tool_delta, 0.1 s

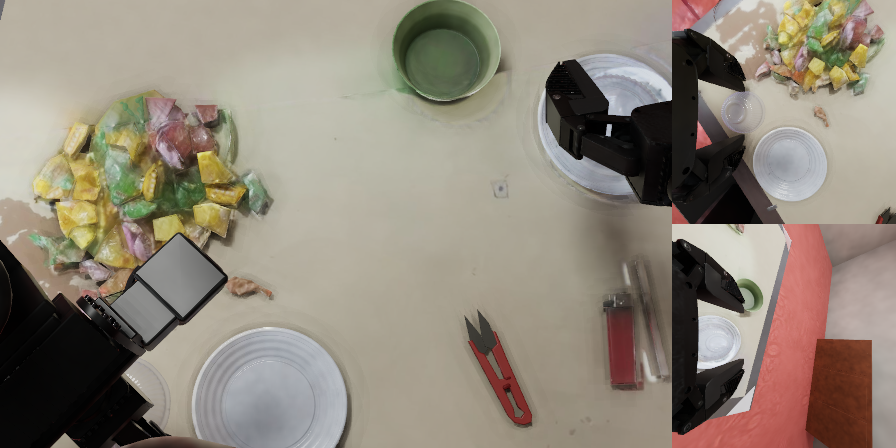R 225 762 331, -14 58 80, 99 0 16, 82. L -177 881 64, 0 100 0, 72 0 -69, 77. Camera 887, 0 97 24, 100 0 0

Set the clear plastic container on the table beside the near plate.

L500498485501500500506
